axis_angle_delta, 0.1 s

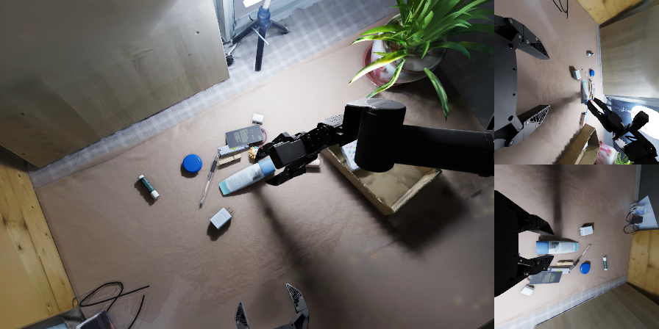R 513 82 63, 9 57 -82, 100 -4 9, 55. L 260 223 91, 80 -11 -59, -13 -99 1, 108. Camera 365 207 994, 18 -10 -98, -46 -89 0

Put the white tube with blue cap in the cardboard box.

right position: 0.2 0.6 -0.8; rotation: 0.16 -0.97 -0.18 0.1; gripper: 5.5
